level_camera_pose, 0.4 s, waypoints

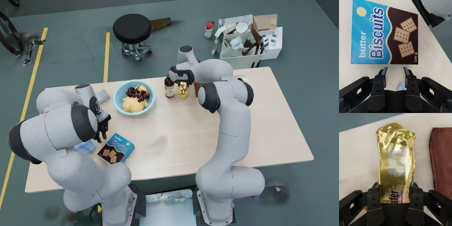R 71 1141 849, 0 100 -1, 99 0 -14, 43. L -403 1077 442, 8 89 -44, -52 -34 -78, 28. Camera 1176, -2 87 49, 100 2 0
R518785462500600499599500486043 L399769360508589456448466422028

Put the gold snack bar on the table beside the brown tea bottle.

R518785462500600500599500485083 L399769361508589456448466422028
